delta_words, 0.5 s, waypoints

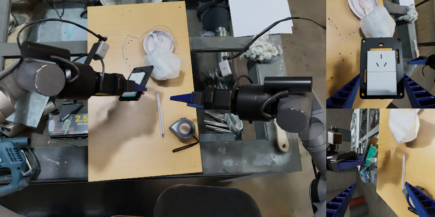R 51 791 242, -86 45 24, 48 87 10, 103. L -82 808 282, 67 72 20, 75 -64 -19, 81. Camera 928, 0 96 27, 100 0 0

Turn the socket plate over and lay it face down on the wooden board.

R left 49 up 13 away 37 tipnear 27 cw 26 tipleft 28 open 1 L right 8 up 33 away 20 tipnear 20 ccw 29 tipright 16 close 15
